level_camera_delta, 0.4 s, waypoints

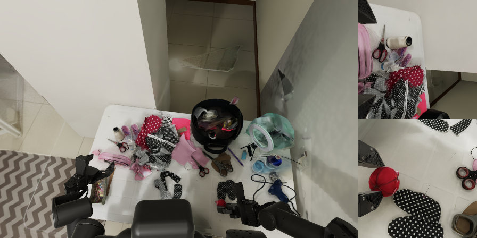R 230 1215 134, -36 91 19, 91 30 28, 40. L -357 1034 341, 26 57 78, 95 1 -32, 108. Camera 1269, 0 88 47, 100 0 0

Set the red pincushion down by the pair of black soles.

R513515494499495500489
